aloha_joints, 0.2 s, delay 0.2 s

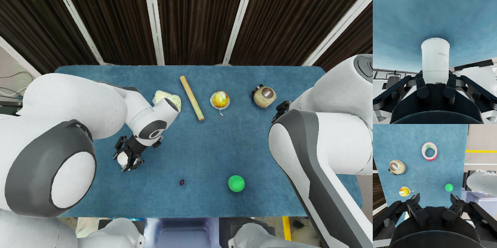R joints 1 -40 -1 -153 0 113 45, 332 -247 320, 0 1 -100, -100 -1 0, 85. L joints 8 22 -23 -141 35 105 -40, 274 275 66, -54 62 -57, -75 -66 0, 52. Camera 152 18 884, 34 0 -94, 4 -100 1
[0.148, 0.378, -0.405, -2.467, 0.614, 1.830, -0.706, 0.61, 0.014, -0.704, -0.014, -2.673, -0.002, 1.967, 0.782, 1.00]

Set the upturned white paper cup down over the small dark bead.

[0.149, 0.217, -0.448, -2.456, 0.385, 1.691, -0.675, 0.61, 0.014, -0.704, -0.014, -2.673, -0.002, 1.967, 0.782, 1.00]
